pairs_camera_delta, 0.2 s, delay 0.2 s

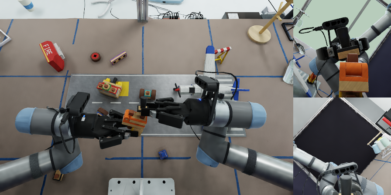R -3 31 402, -100 -6 -7, -4 -37 93, 32. L -36 96 444, 100 9 4, -2 59 -81, 32. Camera 691, 1 -35 -94

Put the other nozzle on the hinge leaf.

R: position x=+4 y=+7 z=-2 rotation rx=+2.7 ry=-1.0 rz=+2.4 grip=-32 | L: position x=+0 y=+0 z=+0 grip=-31
